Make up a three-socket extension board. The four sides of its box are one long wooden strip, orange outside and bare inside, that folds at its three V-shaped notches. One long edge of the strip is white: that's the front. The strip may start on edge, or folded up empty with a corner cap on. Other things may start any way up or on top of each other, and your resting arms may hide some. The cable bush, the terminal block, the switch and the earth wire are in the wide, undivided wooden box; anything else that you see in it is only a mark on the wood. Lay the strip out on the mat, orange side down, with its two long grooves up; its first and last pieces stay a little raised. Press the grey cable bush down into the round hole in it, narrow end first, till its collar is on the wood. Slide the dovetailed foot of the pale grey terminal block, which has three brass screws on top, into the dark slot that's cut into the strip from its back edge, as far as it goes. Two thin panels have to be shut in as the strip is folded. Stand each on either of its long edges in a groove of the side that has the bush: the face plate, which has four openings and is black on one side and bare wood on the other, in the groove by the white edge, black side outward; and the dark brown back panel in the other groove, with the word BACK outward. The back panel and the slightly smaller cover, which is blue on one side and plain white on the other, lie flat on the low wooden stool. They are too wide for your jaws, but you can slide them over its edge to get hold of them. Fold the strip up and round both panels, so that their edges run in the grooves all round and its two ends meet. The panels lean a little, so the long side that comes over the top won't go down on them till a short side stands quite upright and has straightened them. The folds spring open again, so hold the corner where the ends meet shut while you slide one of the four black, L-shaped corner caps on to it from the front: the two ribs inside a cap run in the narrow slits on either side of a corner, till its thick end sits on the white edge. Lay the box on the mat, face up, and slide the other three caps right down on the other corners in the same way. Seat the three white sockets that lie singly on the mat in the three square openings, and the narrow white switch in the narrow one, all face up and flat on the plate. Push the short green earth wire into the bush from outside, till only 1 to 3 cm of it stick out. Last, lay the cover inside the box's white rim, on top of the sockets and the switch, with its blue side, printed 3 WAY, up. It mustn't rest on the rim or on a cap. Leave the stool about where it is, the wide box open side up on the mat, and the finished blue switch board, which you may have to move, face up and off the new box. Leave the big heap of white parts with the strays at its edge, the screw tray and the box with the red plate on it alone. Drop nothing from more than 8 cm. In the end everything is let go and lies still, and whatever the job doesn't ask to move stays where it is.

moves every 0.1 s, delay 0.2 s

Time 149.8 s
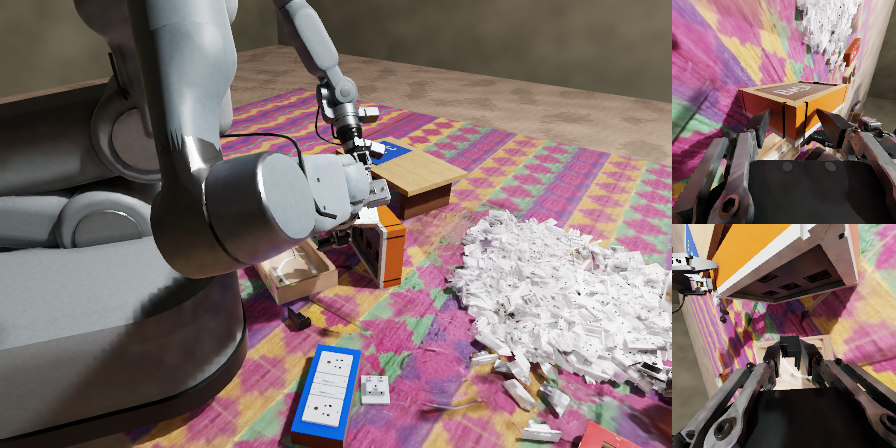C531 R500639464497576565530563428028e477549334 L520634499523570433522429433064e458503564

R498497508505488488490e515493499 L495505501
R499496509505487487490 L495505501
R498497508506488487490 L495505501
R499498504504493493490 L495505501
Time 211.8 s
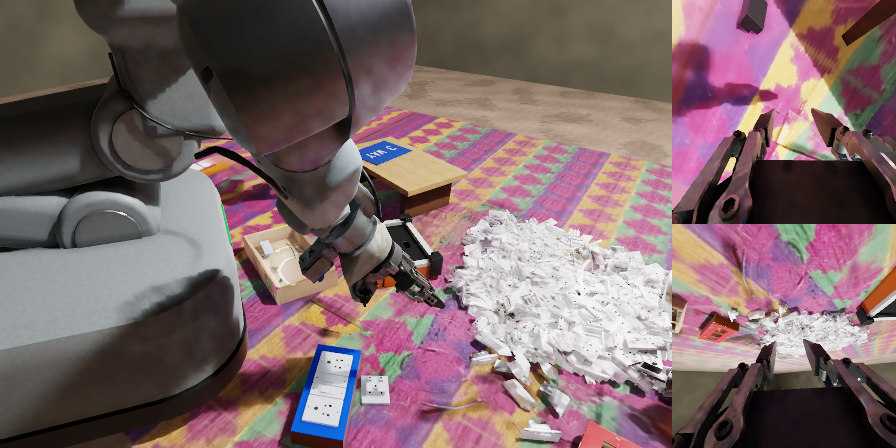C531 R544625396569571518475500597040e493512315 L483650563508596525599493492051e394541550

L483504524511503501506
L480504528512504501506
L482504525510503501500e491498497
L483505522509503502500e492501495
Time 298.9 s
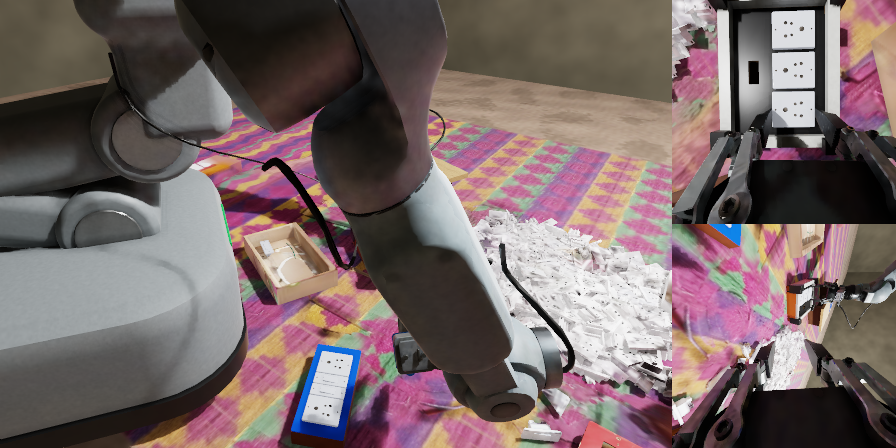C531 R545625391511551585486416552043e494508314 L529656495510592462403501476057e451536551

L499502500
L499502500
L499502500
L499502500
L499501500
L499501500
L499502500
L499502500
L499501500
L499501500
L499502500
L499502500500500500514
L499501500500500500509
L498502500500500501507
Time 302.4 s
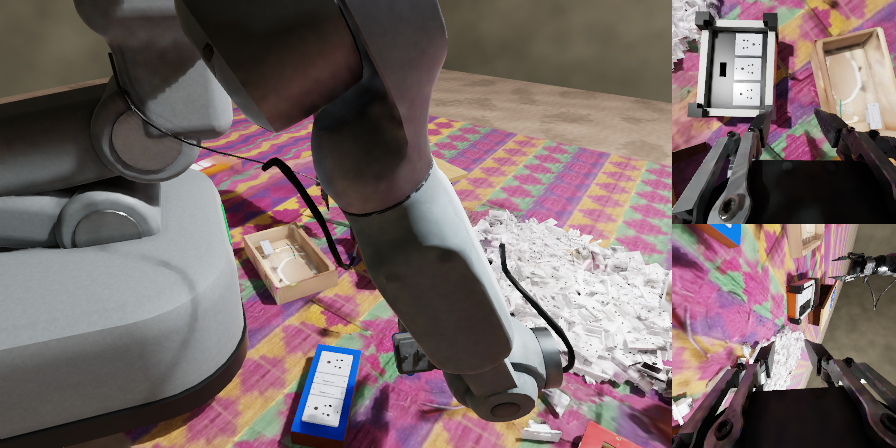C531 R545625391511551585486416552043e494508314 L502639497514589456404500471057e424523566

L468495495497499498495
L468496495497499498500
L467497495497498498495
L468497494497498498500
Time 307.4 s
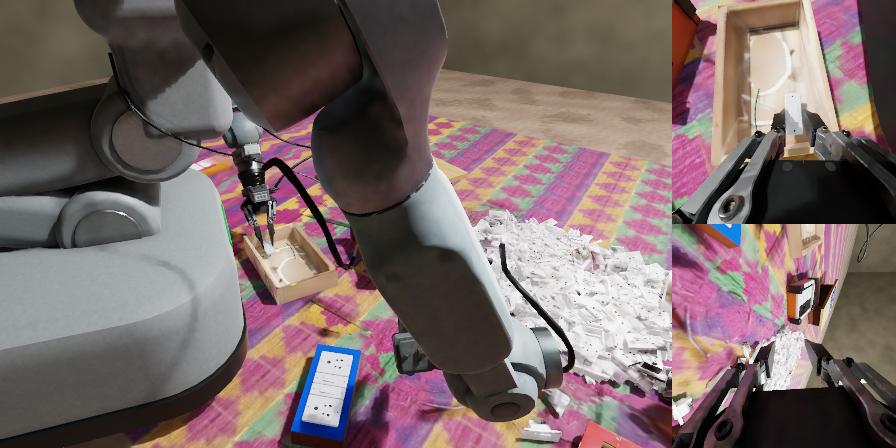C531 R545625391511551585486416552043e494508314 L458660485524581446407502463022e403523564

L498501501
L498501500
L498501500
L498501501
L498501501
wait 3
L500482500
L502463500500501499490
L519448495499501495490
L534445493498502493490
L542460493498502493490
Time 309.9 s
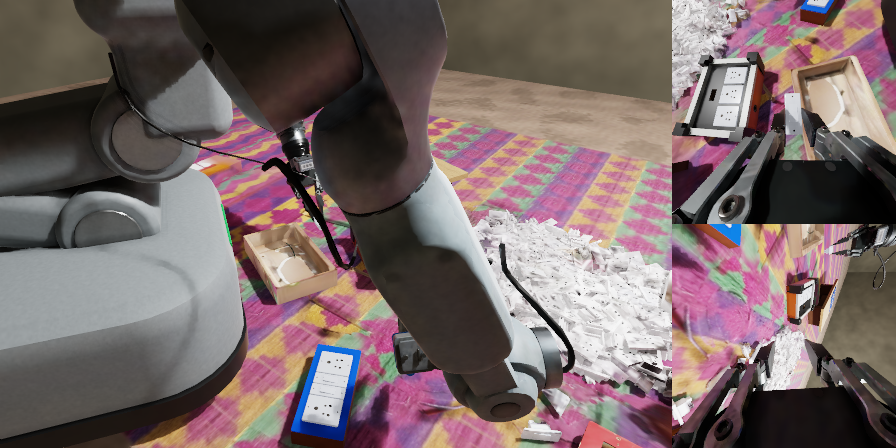C531 R545625391511551585486416552043e494508314 L495639485532576443407514468022e410525565

L538495500499501495490
L546493499499501494490
L532493501500500496490
L532494500500500496490e509512493
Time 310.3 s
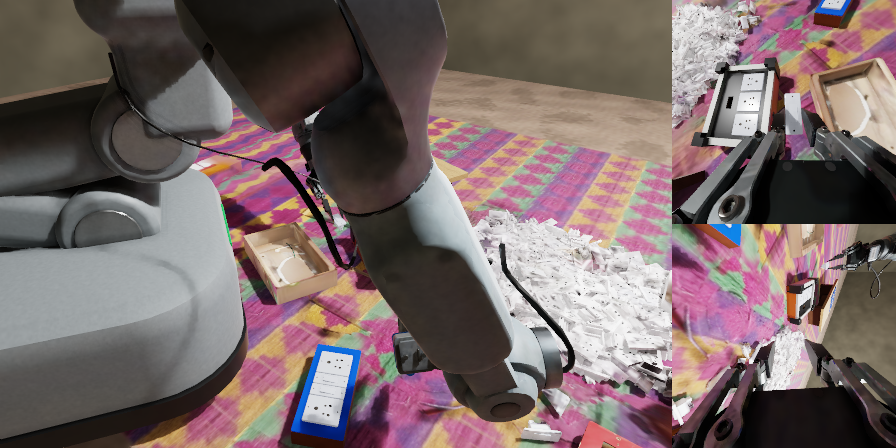C531 R545625391511551585486416552043e494508314 L507639484533574441407517469022e415530563

L537495499500501495490e514515491
L545493499499501494490
L530494501499501496490
L532494502499500496490
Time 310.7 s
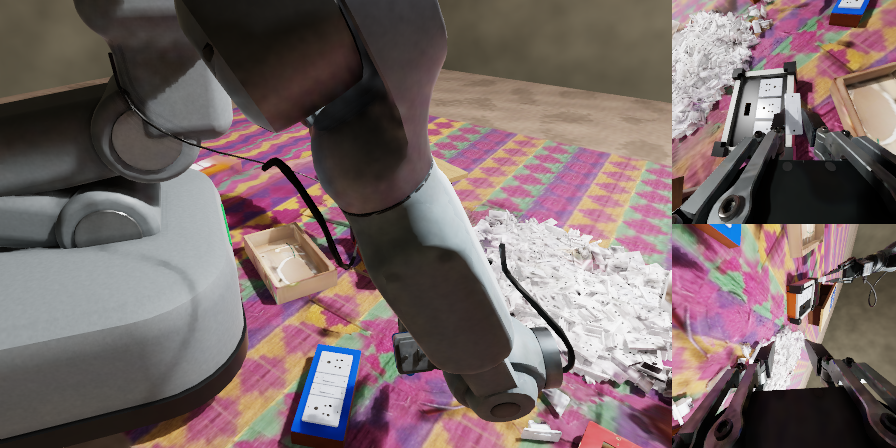C531 R545625391511551585486416552043e494508314 L518639484535572441407521470022e421535559

L537495500499501495490
L545493499499501494490
L532494502500500496490
L529500502500500496490
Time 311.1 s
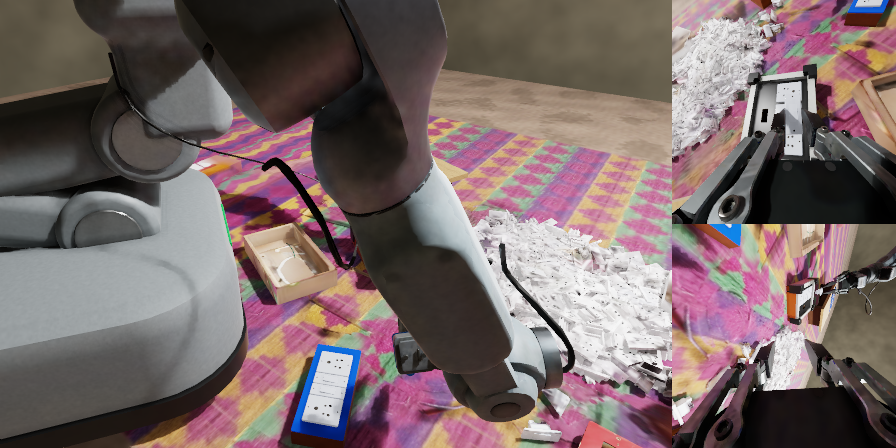C531 R545625391511551585486416552043e494508314 L530639483538570440408524471022e428539556

L530505500499501495490
L530504499499501495490
L525504502500501497490
L519500501
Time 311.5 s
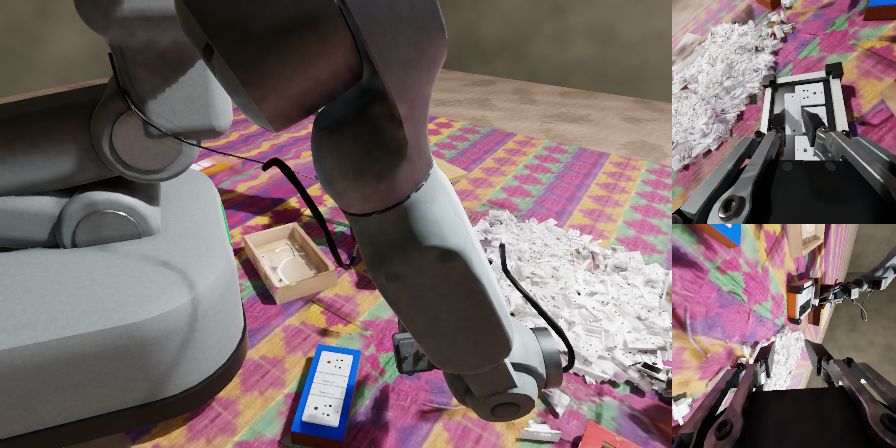C531 R545625391511551585486416552043e494508314 L540642483540568439408528471022e435542552

L513501500500500497490e504507492
L508504500e501507493
L506504498
L507502499
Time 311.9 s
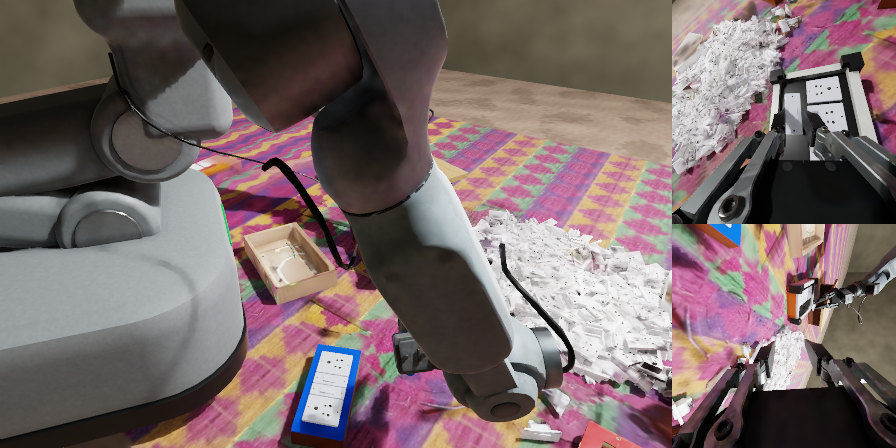C531 R545625391511551585486416552043e494508314 L543646484540568439409529472022e438545549

L507501499
L507501498
L507501498
L506499498
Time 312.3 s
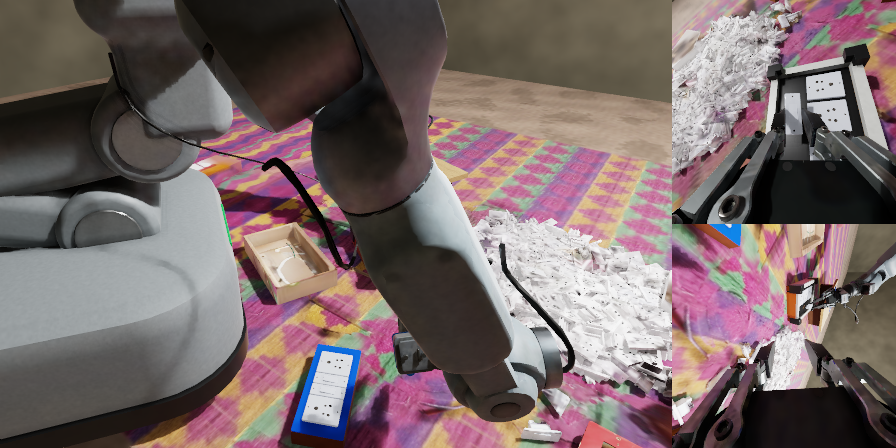C531 R545625391511551585486416552043e494508314 L544648484541568439409529472022e439546547

L506497499
L506495498
L506494497
L505493498
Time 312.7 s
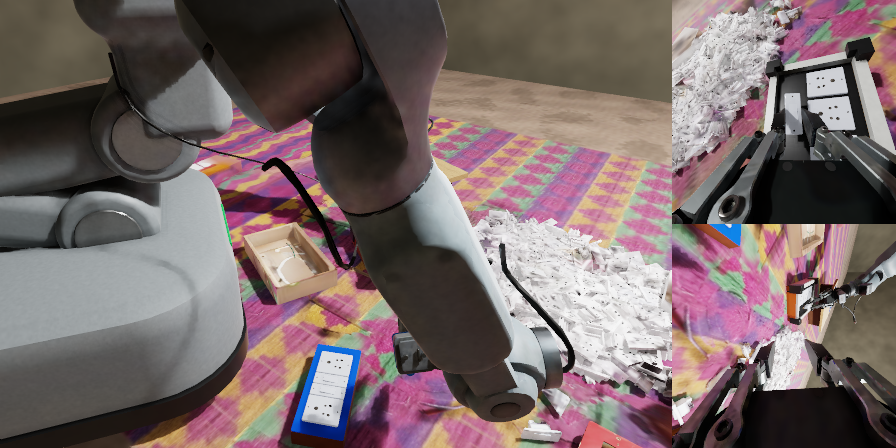C531 R545625391511551585486416552043e494508314 L544650484541568439409529472022e440547546

L505493498
L506493498
L505495499
L504496499
L502498499
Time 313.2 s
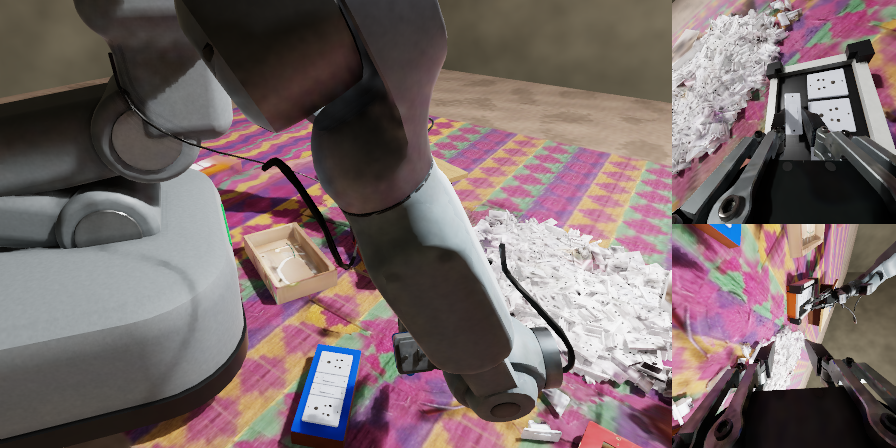C531 R545625391511551585486416552043e494508314 L545649484541568439409530472022e440547546

L501498499
hold
hold
hold
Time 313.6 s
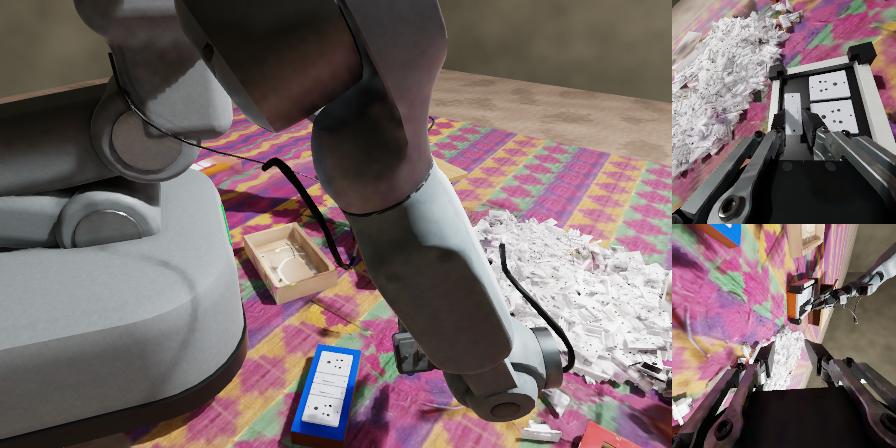C531 R545625391511551585486416552043e494508314 L545649484542567439409531472022e440547546

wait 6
L500503501500501499490
L500505501
L500507500
L499508499500502500490
L499506499
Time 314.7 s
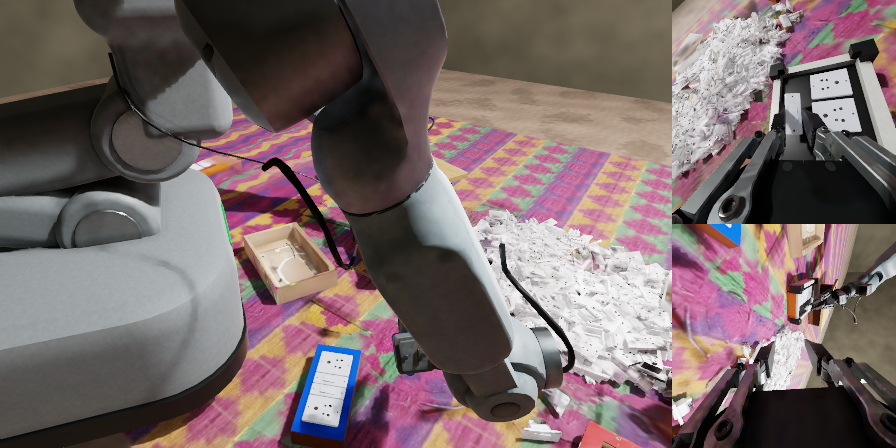C531 R545625391511551585486416552043e494508314 L546650484542567438409532472022e441547546

L499504501
L497502499
L496502497
L495501497
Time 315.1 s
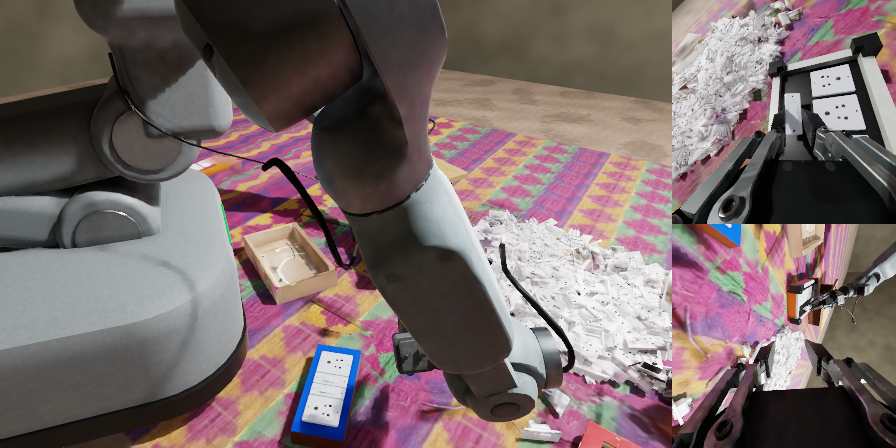C531 R545625391511551585486416552043e494508314 L546651484541567438409532474022e442548545

L494502498
L495502500
L496503501
L497502502
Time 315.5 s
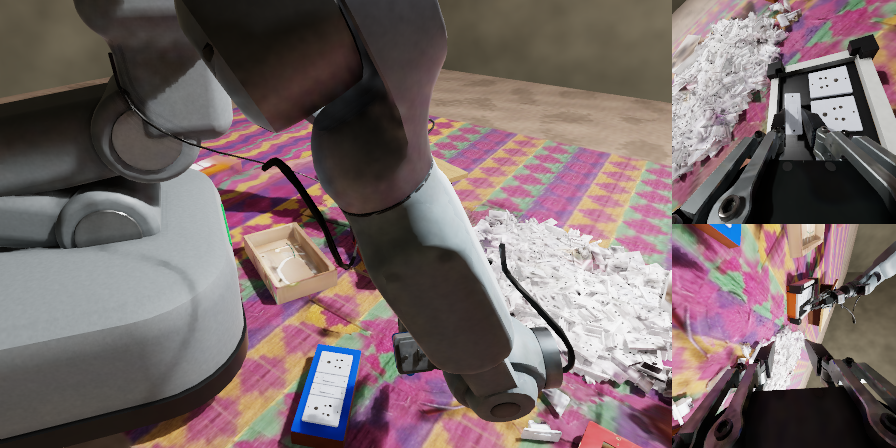C531 R545625391511551585486416552043e494508314 L545650484541566438409532474022e441548545

L497502502
L498503502500500503490
L499505500501500505490
L502505500502501506490
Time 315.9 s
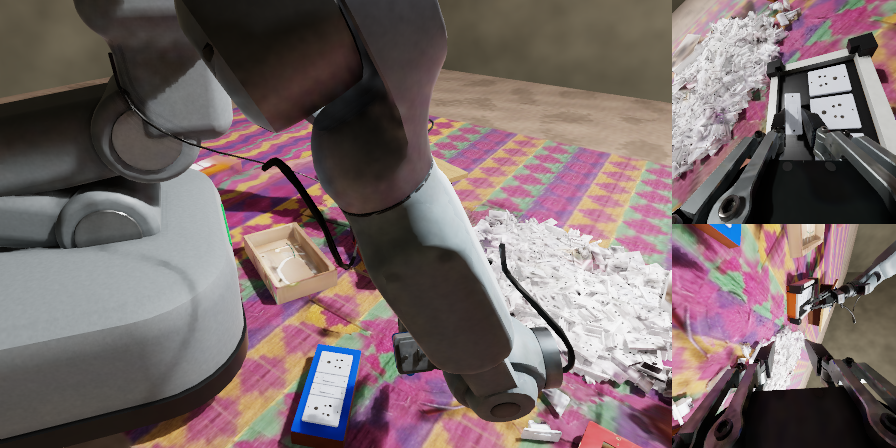C531 R545625391511551585486416552044e494508314 L545651485541567438409531474022e441547545

L501505499501501506490
L502505499502500511490
L501507499504501516490
L503506499504502517490
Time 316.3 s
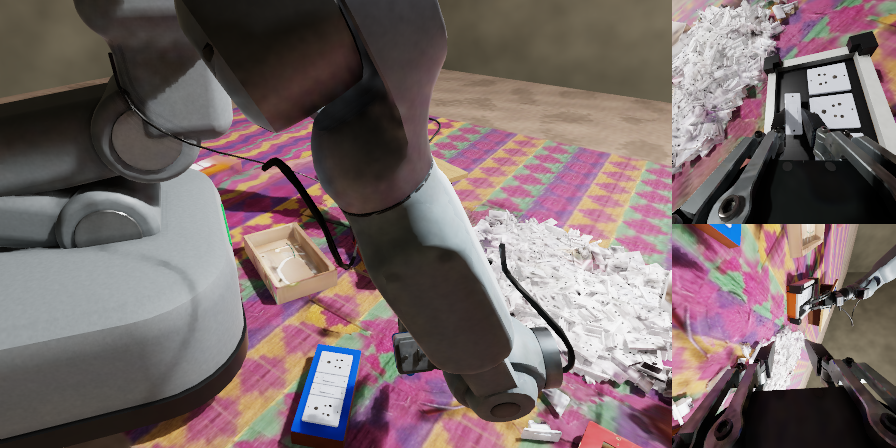C531 R545625391511551585486416552044e494508314 L545653485532573439405521475022e448547543

L503507500504501517490
L502507501503500510490
L501505501501499503490
L498505501
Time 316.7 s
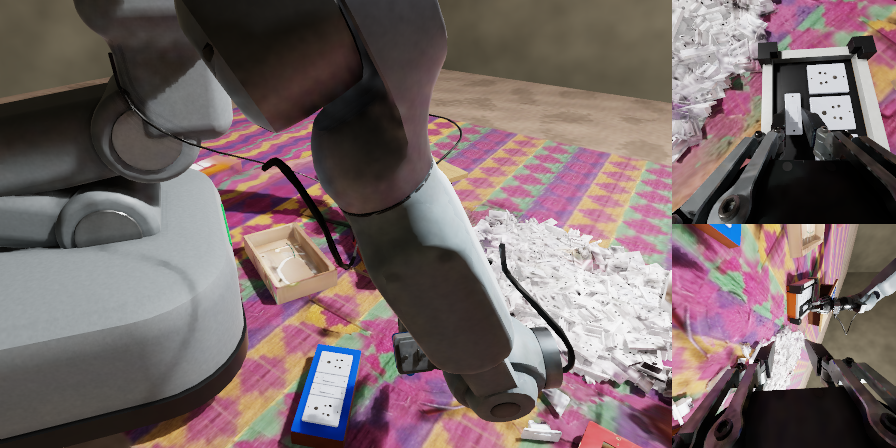C531 R545625391511551585486416552044e494508314 L546655484515580443403503478022e458546538

L498503500
L498502500
L498502500
L498502499
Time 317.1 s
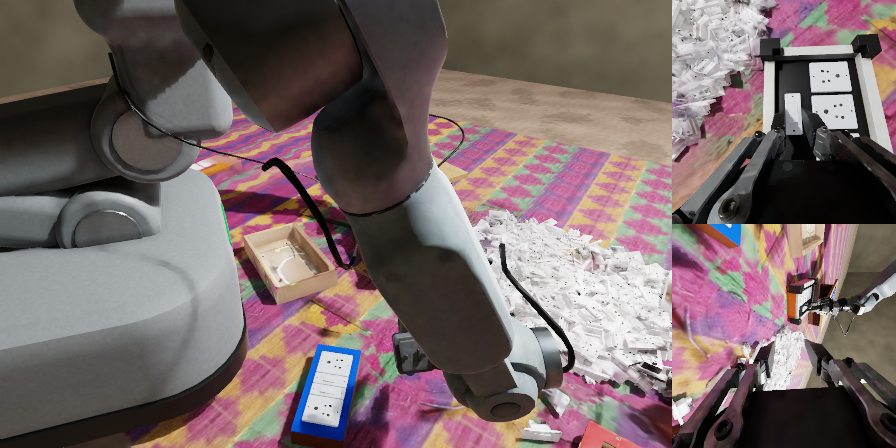C531 R545625391511551585486416552044e494508314 L547655484515581443403501477022e459546537

L498502500
L498501500
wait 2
L500500500500500500514
L500500500500500500509
L500500500500500500507
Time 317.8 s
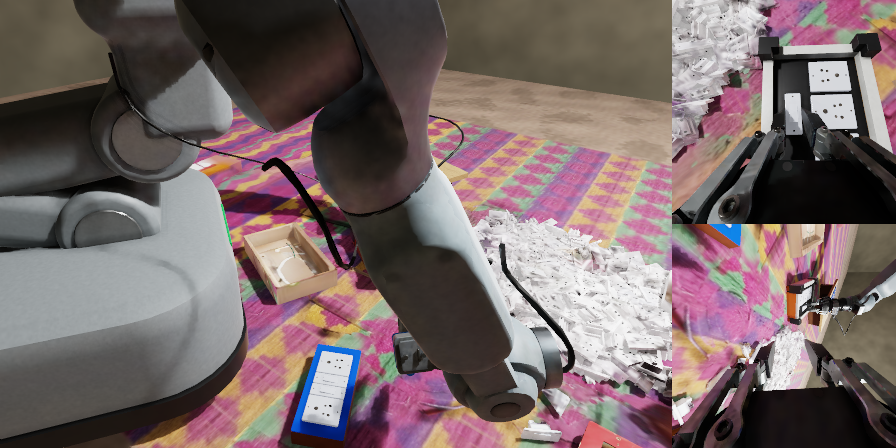C531 R545625391511551585486416552044e494508314 L546656484515581443403501477022e459546537

hold
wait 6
L499495503
L498490507
L494475512501500500500
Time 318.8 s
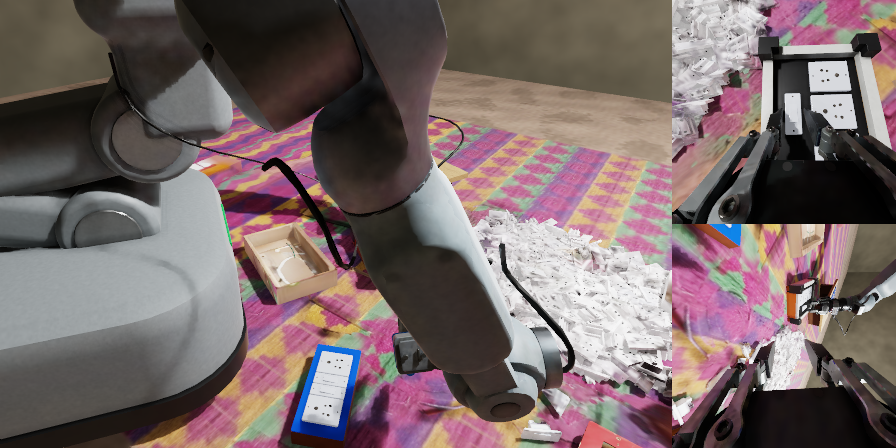C531 R545625391511551585486416552044e494508314 L546656484514581443403501477030e459545538

L493461514502499500500
L484466508503498500500
L473479499504498501500
L465488495504498502500
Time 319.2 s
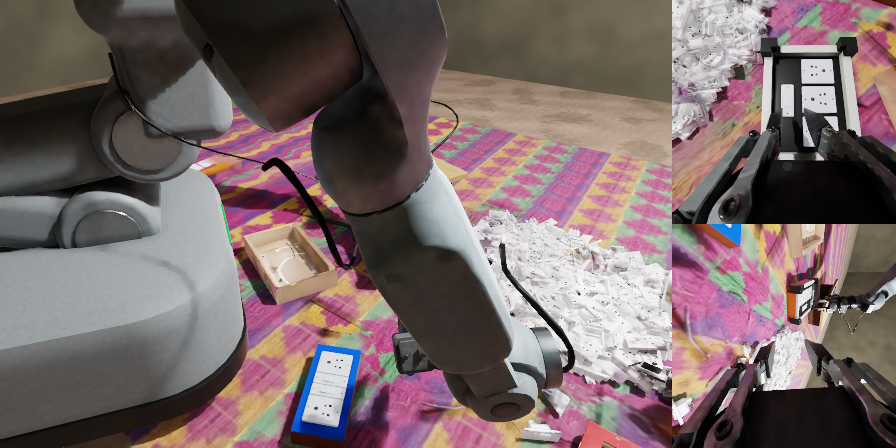C531 R545625391511551585486416552044e494508314 L542645492515584447404501473030e451541547

L465492496504498501494
L465495498505498501494
L463497499505498502500
L478496497e481500505
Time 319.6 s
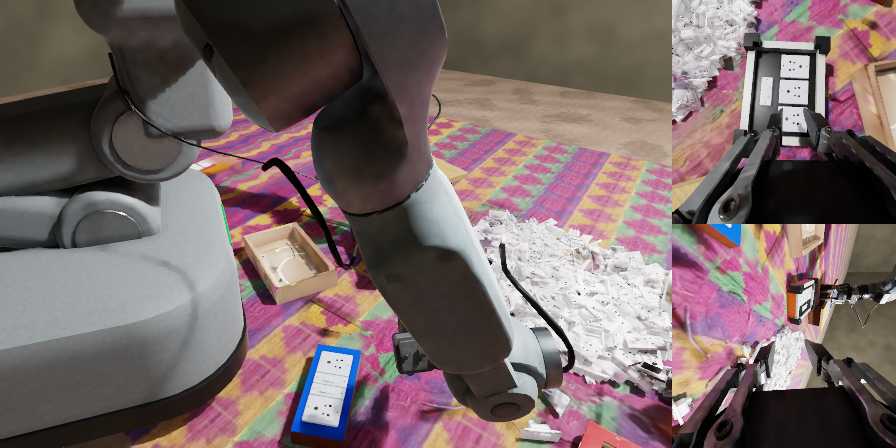C531 R545625391511551585486416552044e494508314 L529642493515587454405500469027e440538554

L478498498502499500500e480500504
L473498501503497501500
L463499502504497502500
L479498498
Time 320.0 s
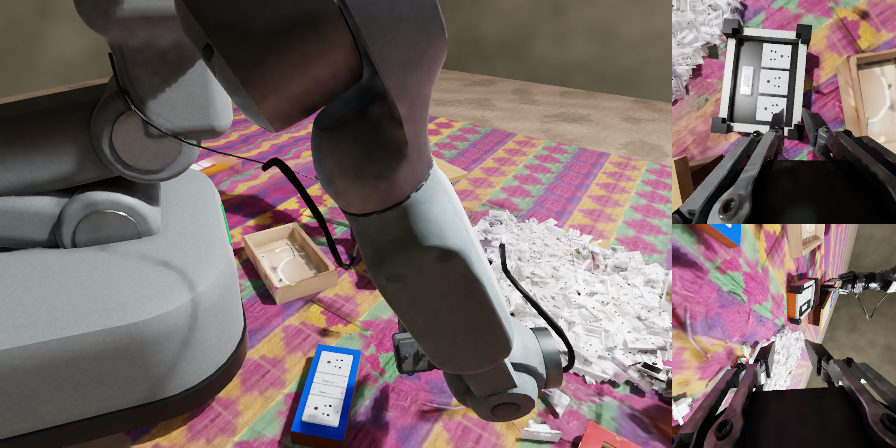C531 R545625391511551585486416552044e494508314 L518642494515590459406500466024e431536558

L478498497502499501493
L472498501504497501493
L463499502504497502495
L478498498
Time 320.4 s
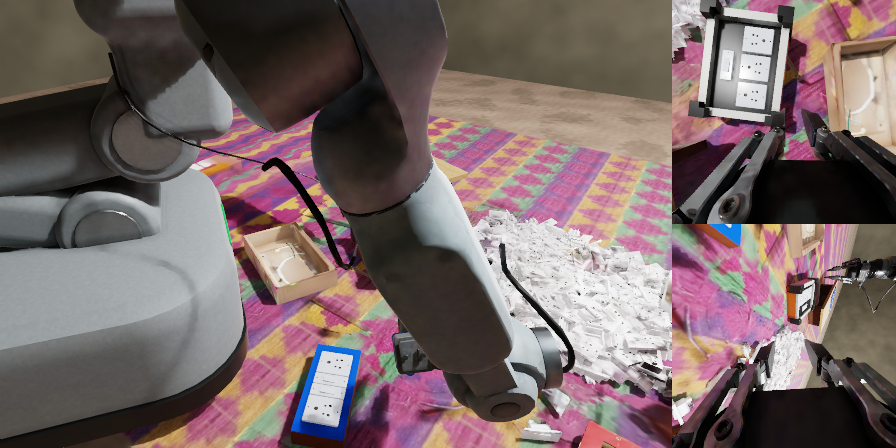C531 R545625391511551585486416552044e494508314 L507642495514592464408500462021e424534560

L479498498502498501500
L472499502504497501500
L462500501504497502500
L478499498
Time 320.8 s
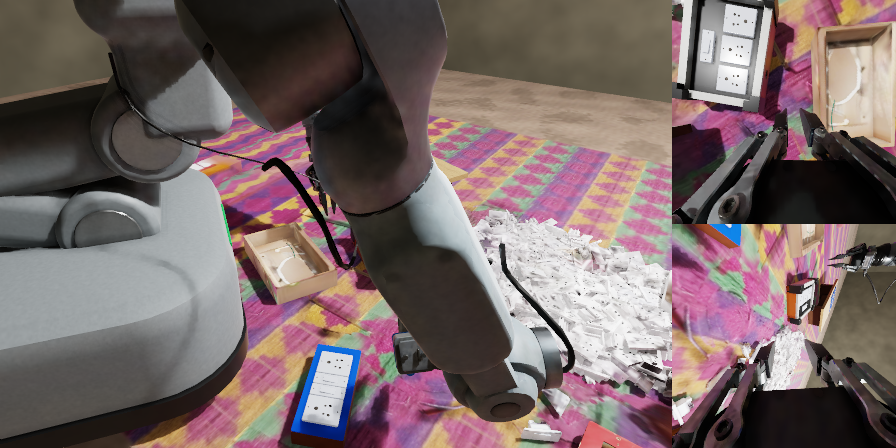C531 R545625391511551585486416552044e494508314 L495642497514594470409500458018e417530562

L478500498502499501493
L472502502504497501493
L462503501505496503495
L477501498502498502500
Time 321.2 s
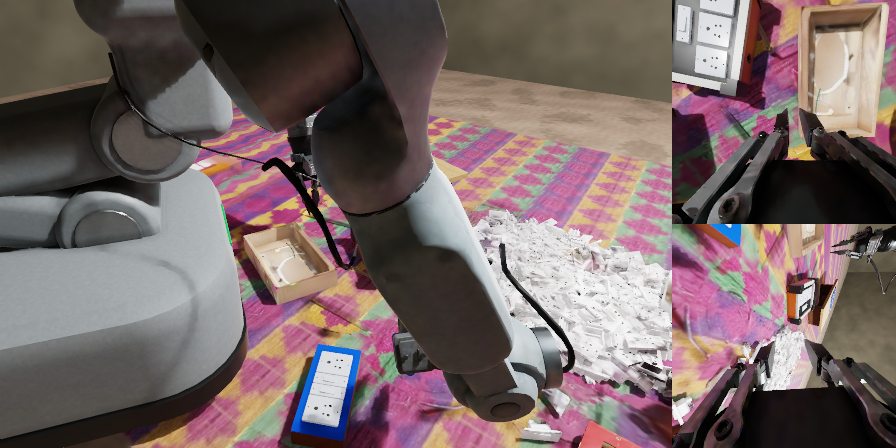C531 R545625391511551585486416552044e494508314 L482643499513596477411501454013e410527564

L484509498502499501500
L485516502504498501500
L479518500504497502500
L485514502504498502500
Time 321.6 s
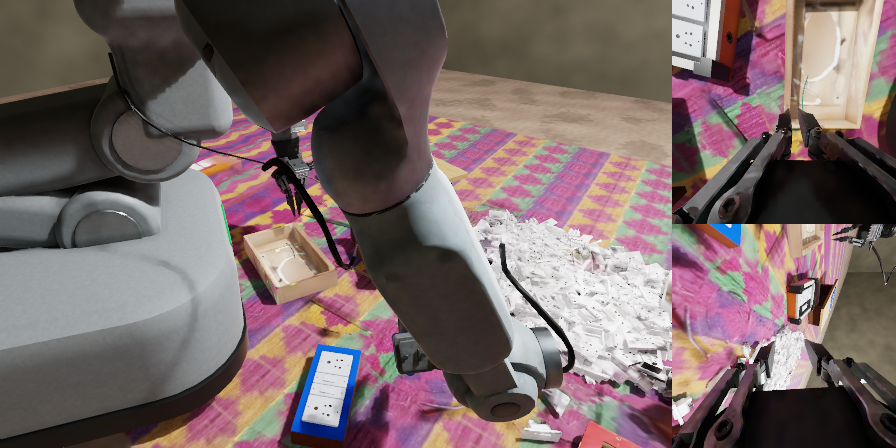C531 R545625391511551585486416552044e494508314 L473647498512598481413501450011e408525564

L492509504503500501500
L499508503
L500510499
L501510498500500500500
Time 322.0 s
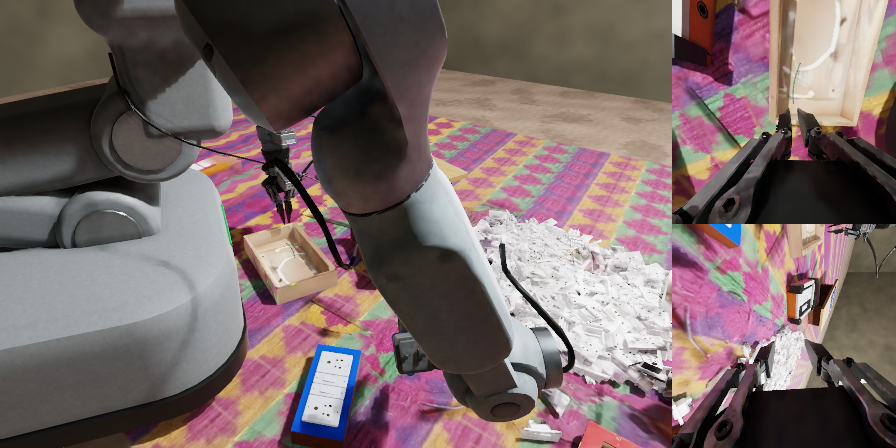C531 R545625391511551585486416552044e494508314 L469651499510598485414501449011e414523566

L500509499e510503499
L501508499501499500500e510502500
L502507500
L501507499
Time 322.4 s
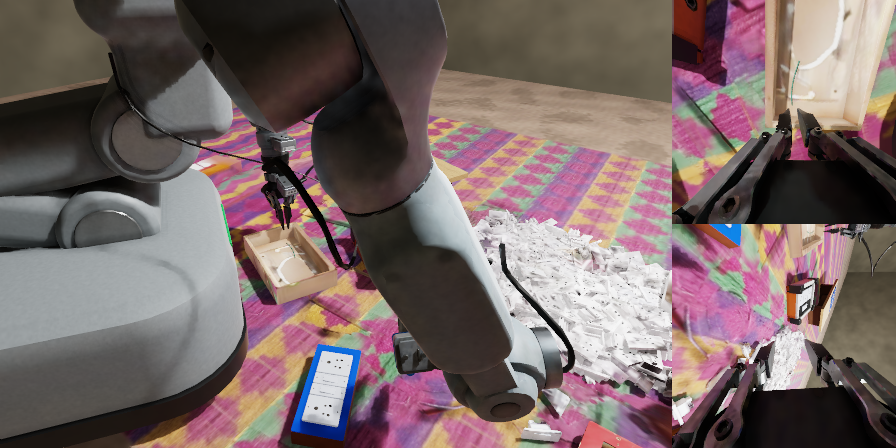C531 R545625391511551585486416552044e494508314 L468654499510598485415501448011e416524566

L501506500
L501503499
hold
hold
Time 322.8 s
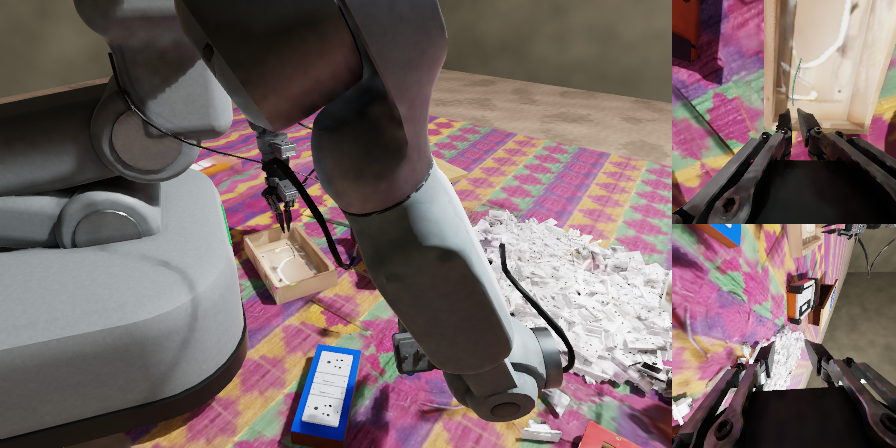C531 R545625391511551585486416552044e494508314 L468657499510599486415501448011e417526565

hold
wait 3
L500507499
L500513498500501500500
L499513498
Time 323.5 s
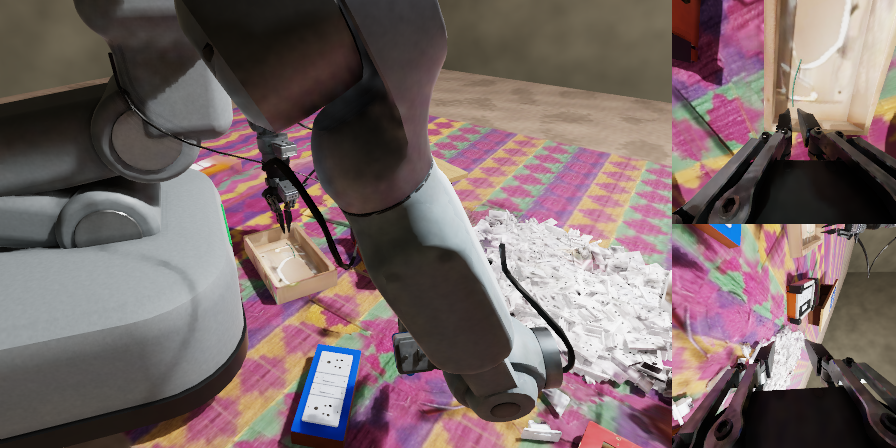C531 R545625391511551585486416552044e494508314 L469658498511598486415502448011e418527565

L499511499
L499509499
L499509500e510501499
L500508500e511501500
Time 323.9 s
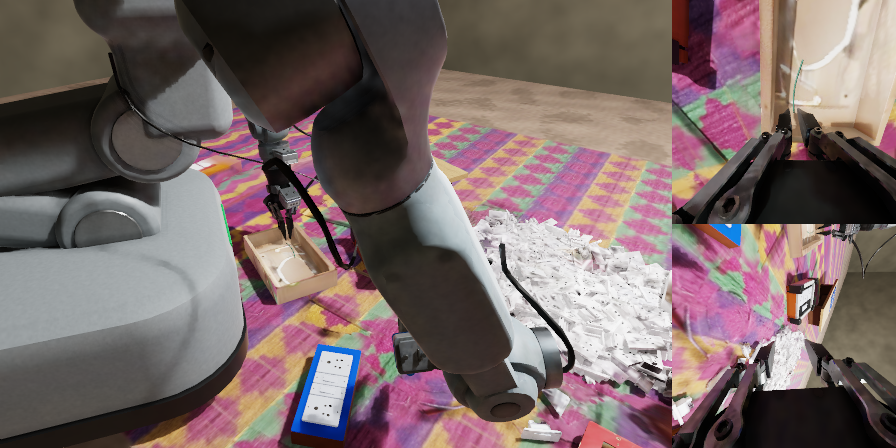C531 R545625391511551585486416552044e494508314 L469662497510598486414501448011e420529563

L501506501
L500504501
L499503500
L499502500
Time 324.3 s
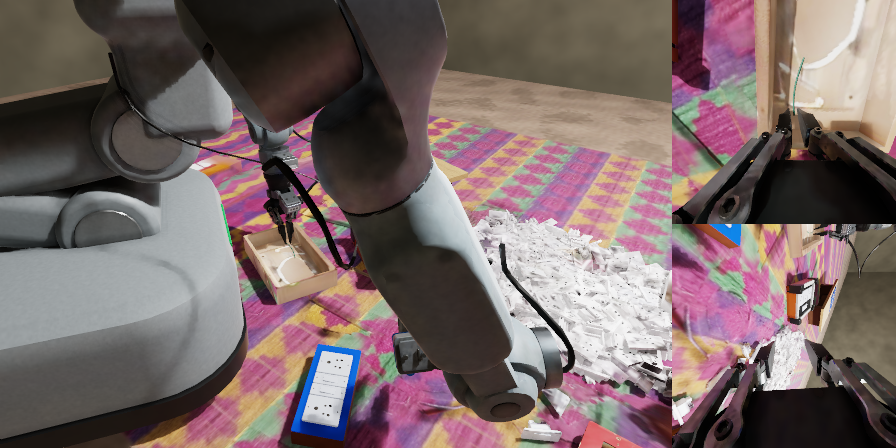C531 R545625391511551585486416552044e494508314 L469665497510598486414501449011e422530563

L499503499e508499501
L499503499e510498501
L500504500
L500504500500501500496
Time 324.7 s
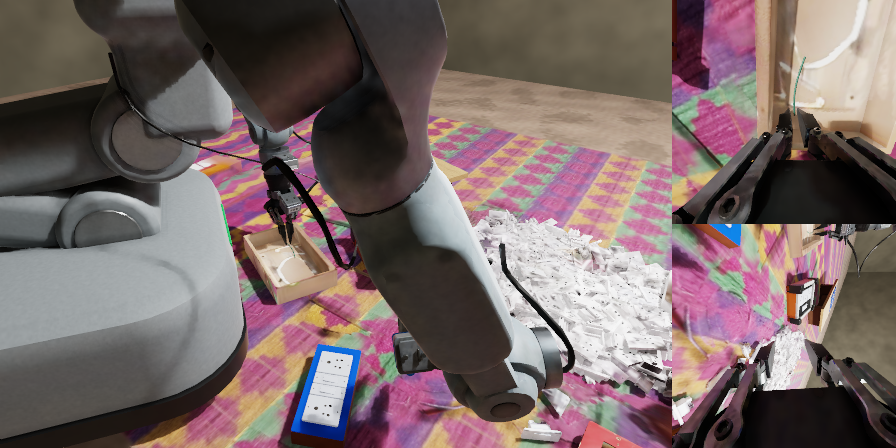C531 R545625391511551585486416552044e494508314 L469665497510598486414501448010e424529563

L500504500
L500503500500500500493
L501501502
L502501502
